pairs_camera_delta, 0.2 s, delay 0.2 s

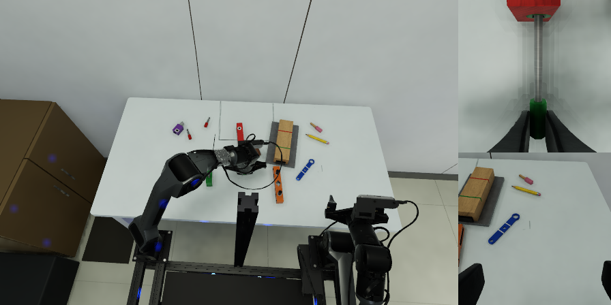R 367 148 810, 16 -42 89, 99 5 -15, 100. L 61 79 1089, 1 38 93, 100 -5 1, 12. Camera 1016, -1 -49 -87

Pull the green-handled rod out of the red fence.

R: position x=+0 y=+0 z=+0 | L: position x=+2 y=+34 z=-18 rotation rx=-0.5 ry=+0.0 rz=+0.1 grip=-12
